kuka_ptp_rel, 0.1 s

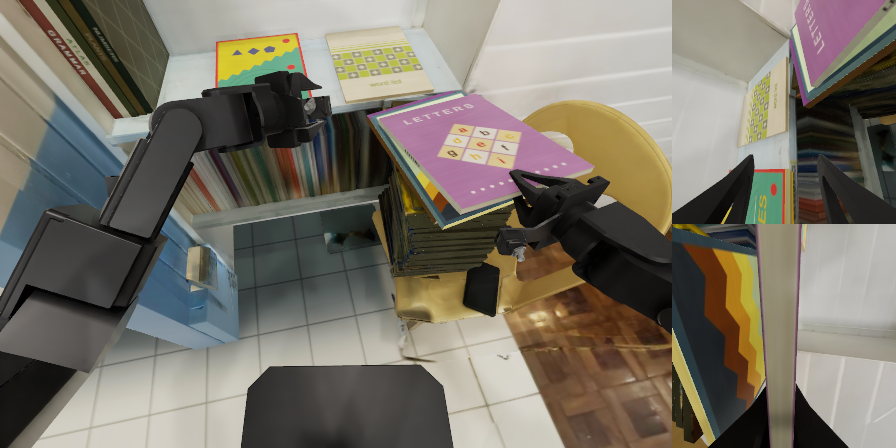R joints 4 57 27 -121 39 8 20, 493 -245 93, 91 34 -24, 23 9 97, 12. L joints 33 -21 -27 96 -18 -49 -15, 637 52 113, 65 -65 -39, -60 -12 -79, 50. Torso joints 60. Base. Camera 220 23 445, 50 0 -87, -1 -100 -1

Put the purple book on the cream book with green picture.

R: PTP_REL {A1 -6.50, A2 -4.01, A3 1.87, A4 0.90, A5 -1.61, A6 5.88, A7 1.53}
R: GRIP(0.0)
L: GRIP(50.5)
